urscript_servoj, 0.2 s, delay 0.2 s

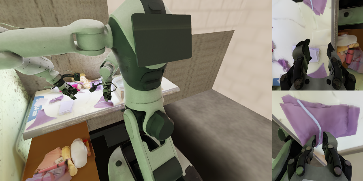R joints -175 117 130 -73 50 24 29, 231 161 19, -3 15 -99, 81 -57 -10, 17. L joints 162 -6 -138 -108 86 -57 14, 233 374 132, -5 -44 -90, -99 11 0, 41. Camera -576 353 629, 73 -41 -55, -49 -87 0
servoj([-3.0592, 2.0438, 2.2773, -1.2764, 0.8653, 0.4226, 0.5140]) # right
rq_move(219) # right
servoj([2.8205, -0.1004, -2.4041, -1.8848, 1.5019, -0.9978, 0.2433]) # left
rq_move(169) # left

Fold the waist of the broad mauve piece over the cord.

servoj([-2.9219, 1.9916, 2.3651, -1.4147, 0.8933, 0.4598, 0.5168]) # right
rq_move(188) # right
rq_move(170) # left
